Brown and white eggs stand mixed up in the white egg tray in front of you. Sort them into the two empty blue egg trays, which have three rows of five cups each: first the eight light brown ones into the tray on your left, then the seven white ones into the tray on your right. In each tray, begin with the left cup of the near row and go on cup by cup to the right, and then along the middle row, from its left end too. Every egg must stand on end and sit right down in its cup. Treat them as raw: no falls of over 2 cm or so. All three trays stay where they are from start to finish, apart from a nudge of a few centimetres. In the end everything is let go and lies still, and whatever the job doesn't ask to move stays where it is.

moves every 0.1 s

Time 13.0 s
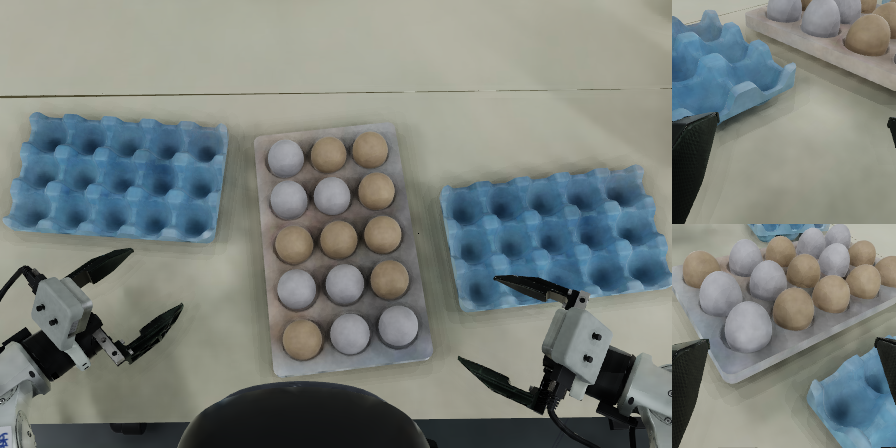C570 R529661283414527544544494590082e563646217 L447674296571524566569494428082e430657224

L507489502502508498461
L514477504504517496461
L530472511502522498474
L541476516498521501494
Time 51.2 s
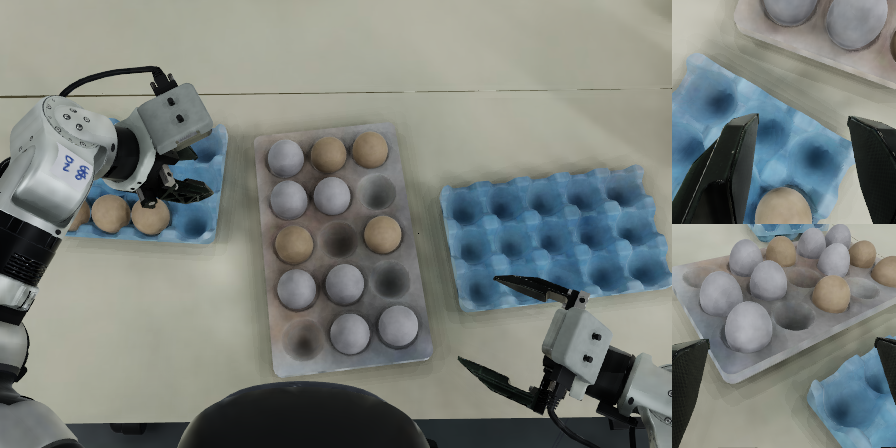C570 R529661283414527544544494590082e563646217 L461663323548585520544496410042e430624273

L557503522499489501500
L553505522499488501500
L554506523500484500500
L555505525501480501500
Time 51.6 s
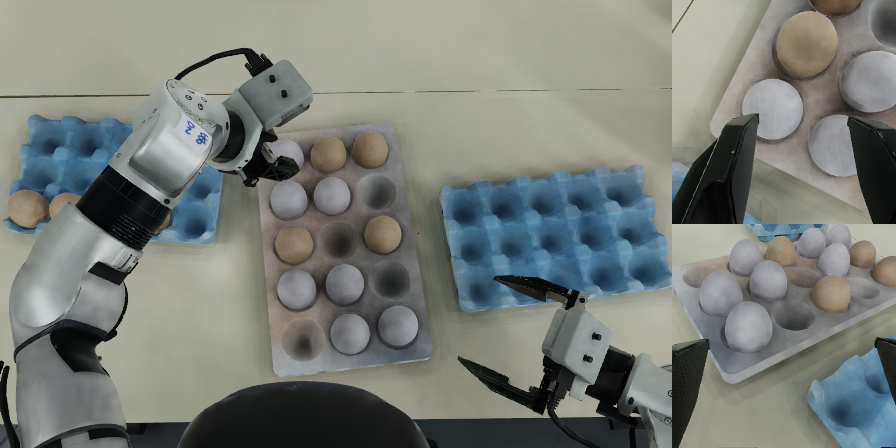C570 R529661283414527544544494590082e563646217 L480666329545586524553496415042e444626281

L540505520500477501500
L523503516500476501500
L506500510500484500500
L503497505501493500500
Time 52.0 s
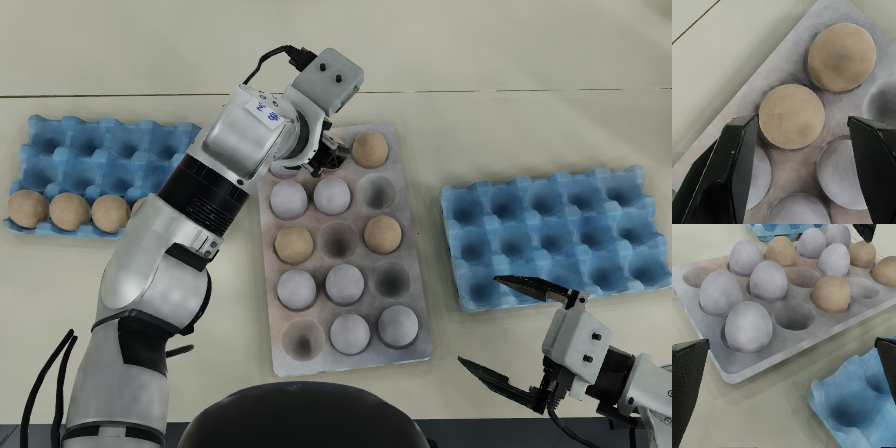C570 R529661283414527544544494590082e563646217 L493668334537587534573496432042e460626284

L500495504
L502495502
L503495501
L504495501
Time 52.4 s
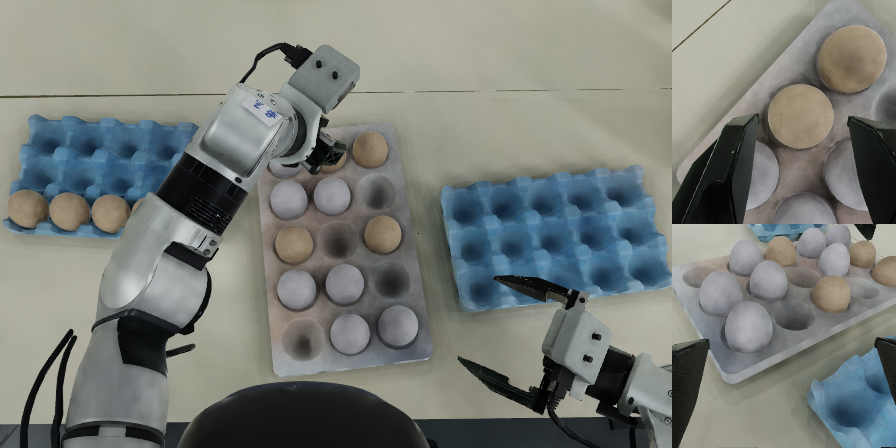C570 R529661283414527544544494590082e563646217 L492668334536587535574496433042e460626284

L503496501
L502498500
hold
hold
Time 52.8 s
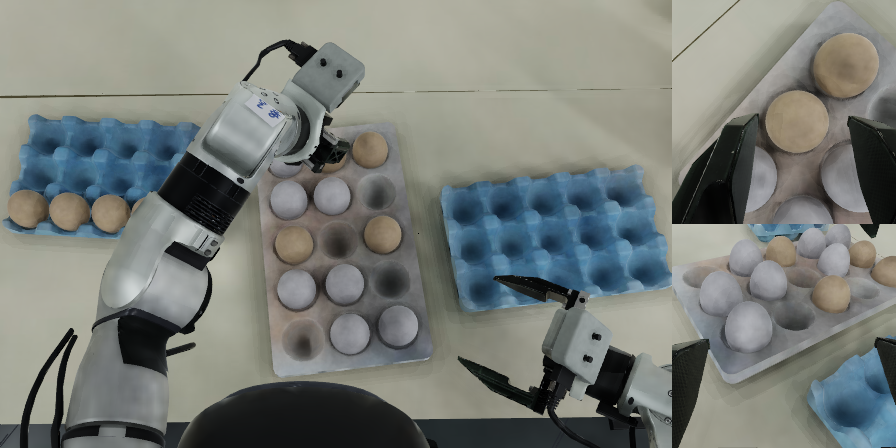C570 R529661283414527544544494590082e563646217 L493667335536586536573498432042e460626284

hold
hold
L499506499
L499511498
L500516499
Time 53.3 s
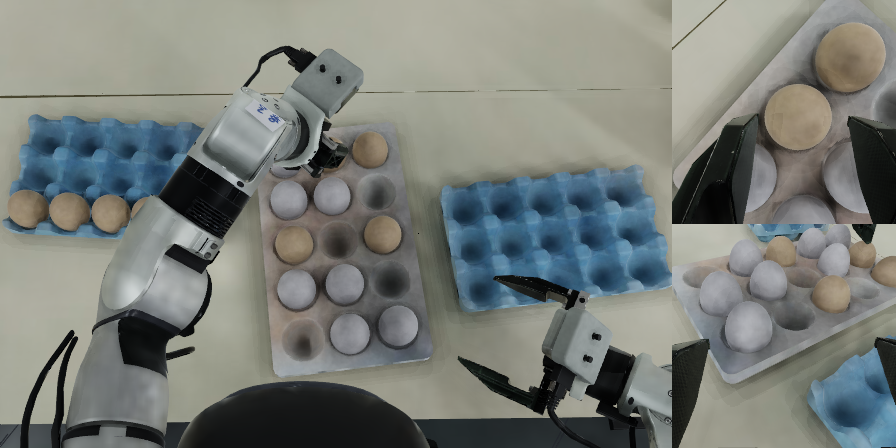C570 R529661283414527544544494590082e563646217 L493669334535587535573498432042e460627284

L501517500
L501515502
L500514502
L499509503
